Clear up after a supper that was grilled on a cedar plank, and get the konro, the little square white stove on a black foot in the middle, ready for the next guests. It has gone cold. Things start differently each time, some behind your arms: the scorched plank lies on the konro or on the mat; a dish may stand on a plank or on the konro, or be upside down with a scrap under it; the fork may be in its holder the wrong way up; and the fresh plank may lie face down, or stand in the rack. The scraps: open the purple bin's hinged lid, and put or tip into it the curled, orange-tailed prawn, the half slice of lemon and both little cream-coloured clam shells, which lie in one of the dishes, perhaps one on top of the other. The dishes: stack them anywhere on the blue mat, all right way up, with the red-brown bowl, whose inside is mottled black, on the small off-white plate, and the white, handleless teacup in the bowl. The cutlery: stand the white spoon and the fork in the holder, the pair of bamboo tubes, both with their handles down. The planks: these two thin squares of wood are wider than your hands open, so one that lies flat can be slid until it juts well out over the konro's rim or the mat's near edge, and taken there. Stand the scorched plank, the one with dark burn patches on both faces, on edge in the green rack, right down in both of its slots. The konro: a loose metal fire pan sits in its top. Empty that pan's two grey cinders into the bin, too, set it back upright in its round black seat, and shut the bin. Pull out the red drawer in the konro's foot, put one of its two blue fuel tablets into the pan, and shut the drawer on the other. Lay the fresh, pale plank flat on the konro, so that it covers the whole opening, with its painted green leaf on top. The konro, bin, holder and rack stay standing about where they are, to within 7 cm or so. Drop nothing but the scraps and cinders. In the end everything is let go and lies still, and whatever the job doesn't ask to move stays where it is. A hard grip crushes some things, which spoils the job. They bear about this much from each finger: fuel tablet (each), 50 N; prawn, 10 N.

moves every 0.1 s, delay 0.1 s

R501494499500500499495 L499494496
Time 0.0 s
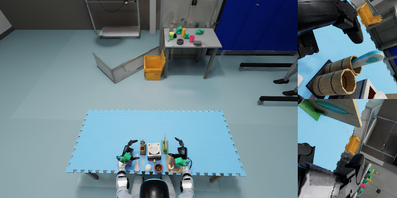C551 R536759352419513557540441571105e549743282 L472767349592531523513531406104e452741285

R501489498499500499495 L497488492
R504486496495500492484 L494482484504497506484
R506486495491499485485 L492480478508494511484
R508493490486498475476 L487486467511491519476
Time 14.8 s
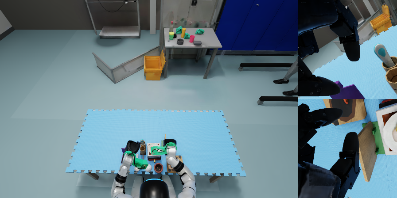C551 R524750337492596474483524596027e550733294 L469747341469591527442505419041e448742281

R505499498 L530515532501502506506
R502500499 L528518538499500503506
R503500499 L525520541499499502506
R503501500 L514521532499499502505
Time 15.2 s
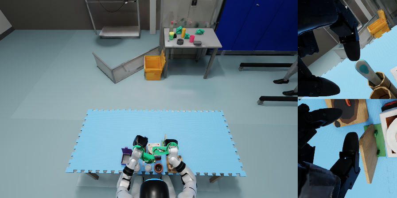C551 R524750337491596473482525595027e551733293 L480752354467590529439504420041e455740289

R503500500 L506520521499499502505
R502501500 L501511510500499502505
L502503505501500502505
L503498502501501501505
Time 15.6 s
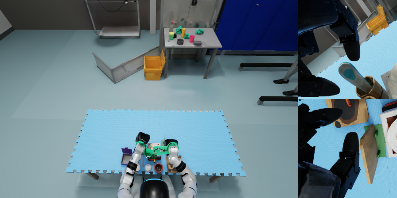C551 R525750337490596473482526595027e552733293 L481758359466590527441501419041e459738293

L504497502501501501505
L504497502501501501505
L504497501501501501505
L503498501501501501505
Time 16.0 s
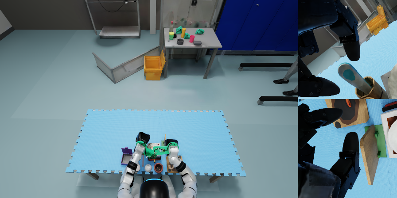C551 R525750337490596472483526595027e552733293 L481757359465590527440501420041e460737293

L501498501501500501505
L501499500501500500505
L501500500500500500505
L500500500500500500505
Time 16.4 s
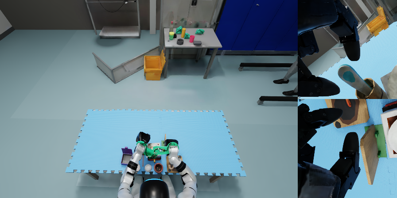C551 R525750337490596472483526595027e552733293 L482757359465589528440501420042e459737293

L500500500500500500505
L500500500500500500505
L499500500500500500505
L499501500503504502505
L499501499506508504505
L499503498510516508505
L500504498513522510505
L500505498515525512505
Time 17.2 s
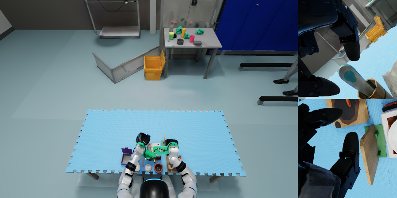C551 R525750337490596472483526595027e552733293 L480758359463582543428504431042e455738291

L501505497516526512505
L501505497516526512505
L501506497515526512505
L501506497513522510505
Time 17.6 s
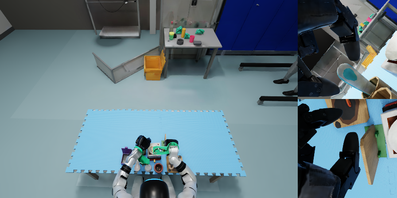C551 R525750337490596472483526595027e552733293 L480759359471566570409503459042e448737288

L499507497510518508505
L496509503506510505505e491491503
L494511509502505502505e497490508
L493511511499500500505
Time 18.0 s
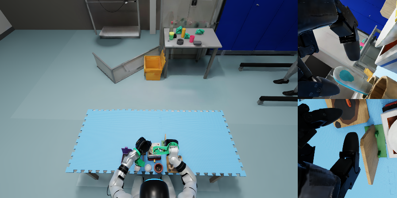C551 R525750337490596472483526595028e552733293 L480761360479556580403498476042e445735289

L493510510499498498505
L494506507499498498505
L495503504499498499505
L495500503500498499460
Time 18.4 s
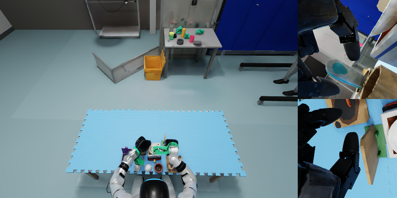C551 R525750337490596472483526595028e552733293 L479764362479557580403499476042e446734291

L496499502500498499460
L496499502500498499470
L496499502500498499479
L496499502500498499479
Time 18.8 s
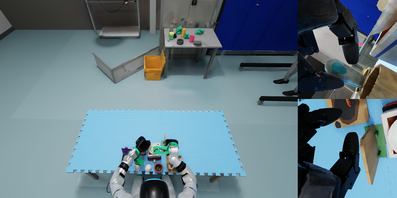C551 R525750337490596472483526595028e552733293 L479764362479557580403499476025e446734291

L497499502500499499479
L498499501
hold
hold
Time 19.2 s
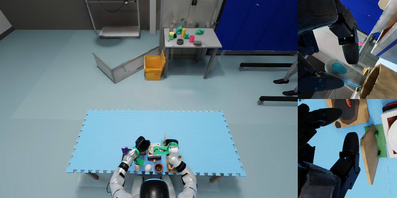C551 R525750337490596472483526595028e552733293 L479764362479557580403499475025e446734291

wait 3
R500495499506501502500 L500489500
R501490499511502503500 L500479500
R505485501522503505496 L501466500
R509482504530503507500 L503459500
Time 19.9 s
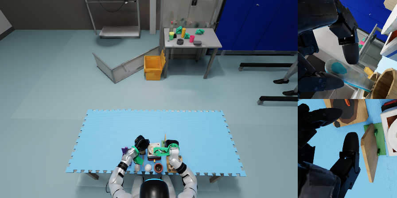C551 R525749336487597479483518597028e553735291 L478759363478557579403499474025e444732291

R509482504531501507500 L504456500
R508481505528499506500 L504457499
R504478499530495505500 L504468498498501496490
R501475493534491505500 L503477498496501493490
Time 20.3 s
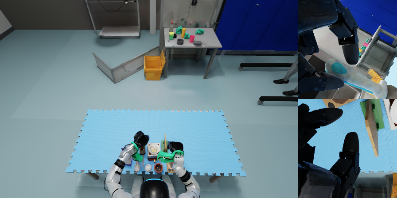C551 R529744337479596517484480597028e557740279 L478743363478557580403500474025e441727293

R496470489537487504500 L502482496491500483490
R492466487538484503500 L502481494487499474490
R487466486537480501500 L503483492483498466490
R484467485536478499500 L503487491482497462490
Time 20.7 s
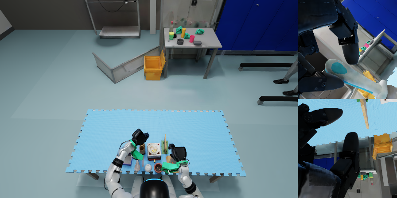C551 R529736334472583548473445579028e561743267 L479737362491568573406517472025e441726294

R481471486535477496500 L504493490480496461490
R480475486534477494500 L505495490480495460490
R480485489532479492500 L505498491480494461490
R481493492531481490500 L506501491479493462490
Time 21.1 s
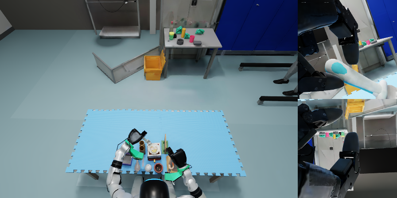C551 R522725329458555572451420533028e566740260 L481735358526581553427552455025e443731291

R485501495526487491500 L507503491478493463490
R487507495521491492500 L508505490478493464490
R487511497521494494500 L509507490477493466490
R486515499523495494500 L511510489476494467490
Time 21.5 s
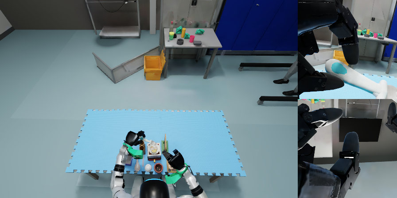C551 R518725328453535581441419501028e566740261 L483738355556575535460562432025e447738286

R487515505518497495500 L513511488474496468490
R490513508512498496500 L514513486474497469490
R494507505505499499500 L516513482474501471490
R497505502 L518512479474504473490
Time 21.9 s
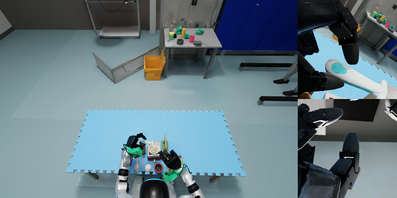C551 R515729331453522585437424485028e563742263 L487742351581556518487546412025e453744282

R498502499 L518508479479506478490
R498501499 L518505479484506483490
R498500498 L516503481491505490490
R498500498 L515502483496504495490
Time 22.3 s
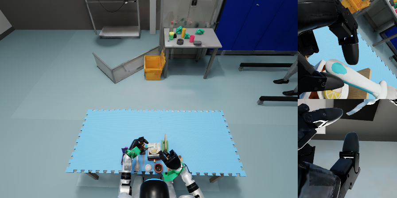C551 R515730331453522585437424485028e563742264 L491745345592538505493528404024e457747278

L512500488500504499490
L511500492501504500490
L510500494501504500490
L509501495500503500490
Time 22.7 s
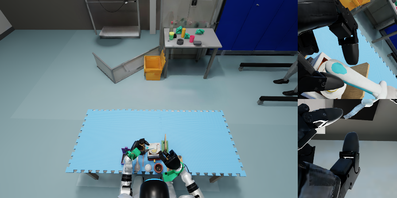C551 R514730330452522585437424485028e563742263 L492745343593537504493527404024e457747276

L509501495500503500490
L509501495501503500490
L506501496
L504500497
L502500499
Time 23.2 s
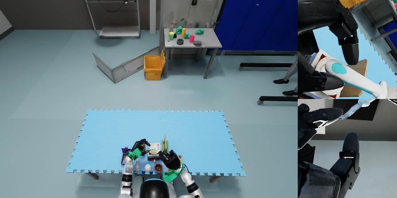C551 R514730330452522585437423485028e563742263 L494745342593537502491528404024e458748276

hold
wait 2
R500503505497500502511
R499506509493500503511
R498510514491500504515
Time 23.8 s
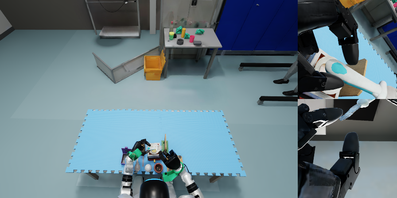C551 R515730332452524585439422488029e562743264 L494745342593537502491528405024e458748276

R497511515490500505514
R495510516493500503511
R493508516496500501508
R492506514499500500507
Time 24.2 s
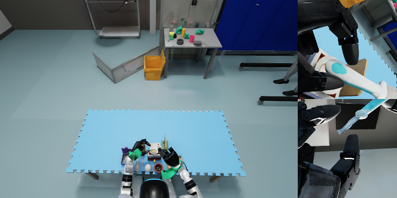C551 R513733337451529582443418495036e560744268 L494745342593537502491528404024e458748276

R493505512500500499506
R496503507501500499506
R499501504501500498505
R500499501501500499460
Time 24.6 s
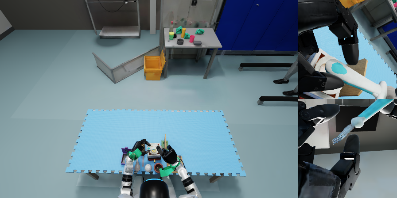C551 R511735340451530582443418496038e558744271 L494745342593537502491528404024e458748276

R499499501501500499460
R499499501501500499475 L500500500499500500482
R499499501501500499494
hold
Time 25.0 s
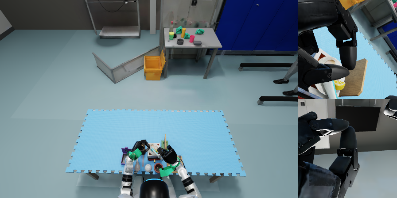C551 R511735340451529582443418496000e558744271 L494745342593537502491528404000e458748276

hold
hold
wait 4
L500499500501500500535
L500499500501500500535
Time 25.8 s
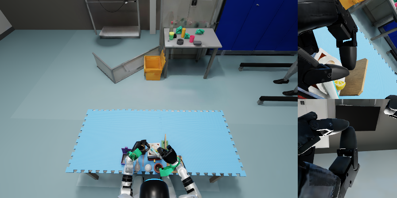C551 R511735340451529582443418495000e558744271 L494745342593537502491527404002e458748276

L500499500501500500529
L500500500500500500519
L500500500500500500513
L500500500500500500509
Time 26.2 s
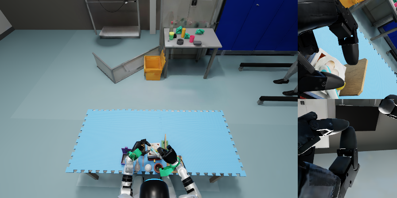C551 R511735340451529582443418495000e558744271 L494745342593537502491527404025e458748276

L500500500500500500508
L500500500500500500507
L500500500500500500506
L500500500500500500505
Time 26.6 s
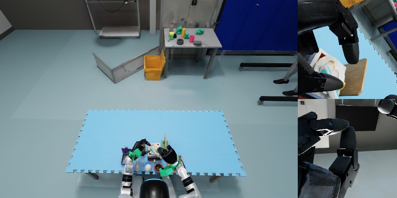C551 R511735340451529582443418495000e558744271 L494745342593537502491527404028e457747276

L489496500500500500505
L479492499500500500505
L469488499500500500505
L464487498500499500505
R493500503500500495500 L456490494502498507505
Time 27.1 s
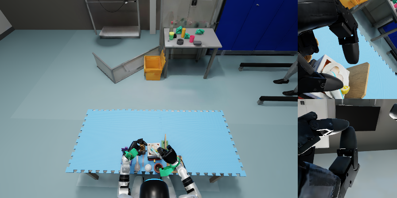C551 R511735340451529582443418495000e557744272 L485742341592539501490528404028e452746275

R486501506499500491500 L449492490504496513505
R475501511496500482500 L444496485505495519505
R467501513494500475500 L443497483507495521505
R463500514493500469500 L442499482507494523505
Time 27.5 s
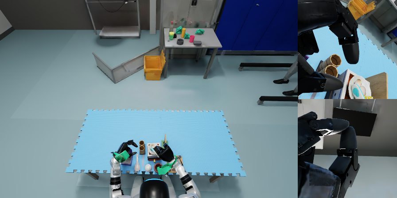C551 R503734344458541581428430498000e555742278 L467741337582557507487530405028e443743271

R463502513492500466500 L441500482508494524505
R465503513491500465500 L441500483507494523505
R467505514491501464500 L442499485507494520505
R470509514491502466500 L453499489505495514505
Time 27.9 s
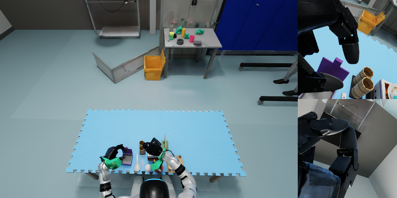C551 R489733349479561577406466501000e548735292 L448741330563576516482534407028e435739264

R472513514491502467500 L464499491503496509505
R480517512493502475500 L478499495501497504505
R487518510494502482500 L486499497500497501505
R495520508497502491500 L491499499500497500505
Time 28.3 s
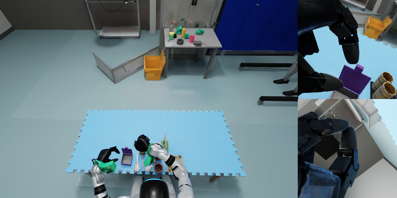C551 R480737353500570572400498503000e538726302 L441742328557580518481535408028e432737262

R497519506499502496500 L492498499500497500505
R499511504 L492499499500497500505
R500503503 L492499499500497500505
R501499503 L494499499500498500505
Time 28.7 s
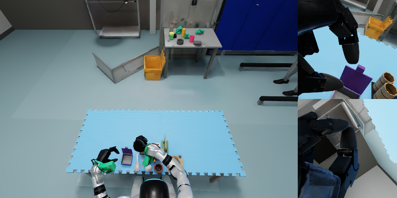C551 R479742354504571571400502504000e535726302 L440741328556580519481535408028e432737262

R501498502 L496499500500499500505
R501498502 L498499500500499500505
R500497502 L499500500500500500505
R500498502 L500500500500500500505
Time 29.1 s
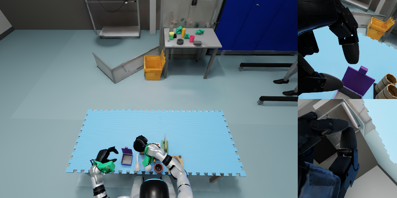C551 R479742354504571571400502504000e535726302 L439741328556580520483534408028e432737261

R501498502 L500500500500500500505
R500498501 L500500500500500500505
L500500500500500500505
L500500500500500500505
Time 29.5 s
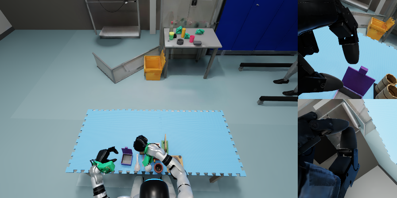C551 R479742354504570571400501504000e537726302 L439741328556580520483535408028e432737261

L500500500500500500505
L500500500500500500505
R507502497500497501514 L500500500500500500505
R514504495500493503509 L500500500500500500505
R524506489499485509517 L500500500500500500505
R529506483498479515515 L500500500500500500505
R535500482497479521526 L500500500500500500505
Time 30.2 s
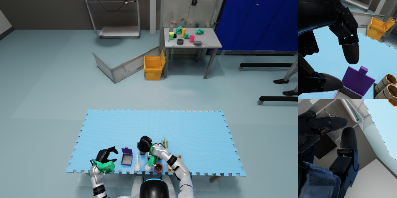C551 R488744353490570571401493492007e545728299 L439741328556580520483535408028e432737261

R535494482496481526523 L500500500500500500505
R538497484492490528530 L500500500500500500505
R542504486488498527524 L500500500500500500505
R543513486487504522519 L500500500500500500505
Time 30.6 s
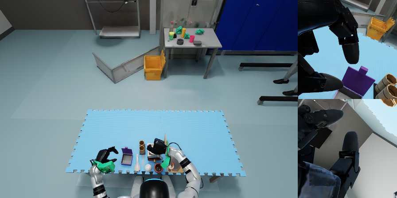C551 R503745347460567562409463481030e559730292 L439741328556580520483535408028e432737261

R543519486488506518513 L500500500500500500505
R537521487491505512509 L500500500500500500505
R533520488494504508507 L500500500500500500505
R526516490497502504506 L500500500500500500505
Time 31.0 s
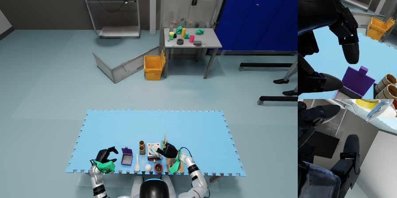C551 R517752342453567558415448491037e565732284 L439741328556580520483535408028e432737261

R522513491498501502506 L500500500500500500505
R513508495498500500506 L500500500500500500505
R507506497498500500505 L500500500500500500505
R504504498498501500505 L500500500500500500505
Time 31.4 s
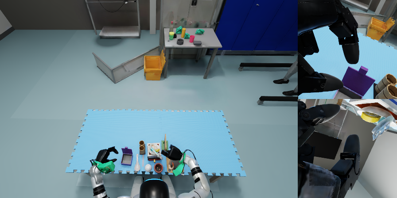C551 R521755341452567557416447492038e567732281 L439741328556580520483535408028e432737261

R503503498498501500505 L500500500500500500505
R503503498498501500505 L500500500500500500505
R503503498498501501505 L500500500500500500505
R502502498499500501505 L500500500500500500505
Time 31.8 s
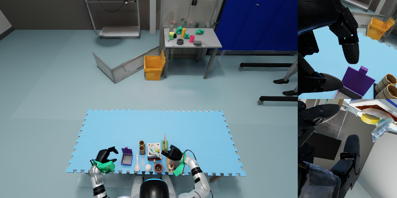C551 R522755340453567557415447492038e567732281 L439741328556580520483535408028e432737261

R501501499499500501505 L500500500500500500505
R501500499499500501505 L500500500500500500505
R500501499499500500505 L500500500500500500505
R500501500500500500505 L500500500500500500505
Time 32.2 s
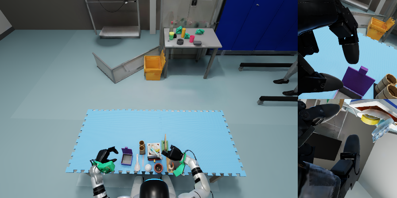C551 R522755340452567557416446493038e567732281 L439741328556580520483535408028e432737261

L500500500500500500505
L500500500500500500505
L500500500500500500505
L500500500500500500505
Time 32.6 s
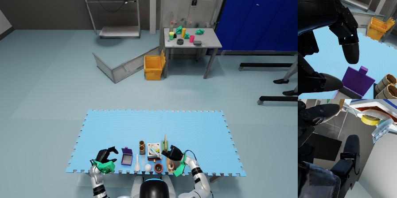C551 R522755340452567557416446493038e568732281 L439741328556580520483535408028e431737262

R501493499 L503493502501502502505
R503487499 L505486503501504504505
R509481496496506503500 L522484511502508510506
R515479494492513505500 L538486517502511514506
R524481491487520508500 L550491520501511518506
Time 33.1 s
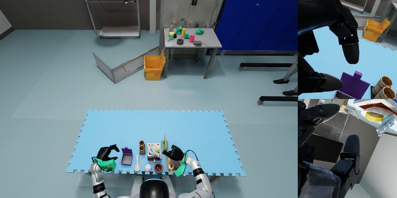C551 R525753338456570556416446502038e570731276 L445735332550585518472536411029e431735267

R530481491486524510500 L554494520500510519506
R534485490485526511500 L556498518499509520506
R535486491485527511500 L556500517499509520506
R536488491485527510500 L556503514499509521506
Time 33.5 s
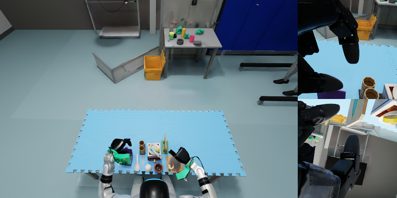C551 R537750334466578553428442539038e574731264 L465732339532594514453529417030e434732279

R537489490486527510500 L556505512499509522505
R536490490487524508500 L554507509500509524505
R535490490488521507500 L553509508500508525505
R527491493492514505500 L549513506501508527506
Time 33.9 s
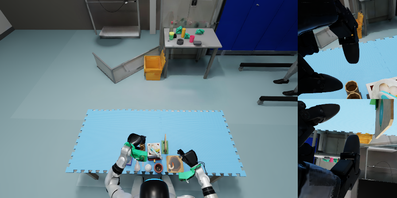C551 R550748330473584547450446568038e575729254 L486732342509599512435515425030e443727293

R521492495495510503500 L547515504502508528506
R512495497498505501500 L543518500503509529506
R506497498 L540519498503509529505
R502498499 L534522494504510530505
